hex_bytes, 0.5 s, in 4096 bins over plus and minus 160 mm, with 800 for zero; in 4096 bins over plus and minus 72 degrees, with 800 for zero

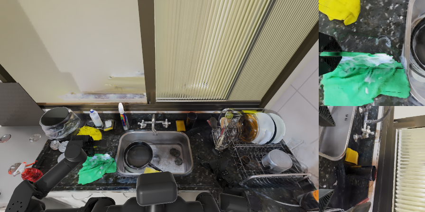R 304 897 449, -28 24 93, 96 -1 29, 108. L -464 949 441, -13 98 12, 10 13 -99, 9. Camera 1075, 0 73 69, 100 0 0

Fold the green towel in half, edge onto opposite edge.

80080080080080080000083BBDA8789AE84D742FFF
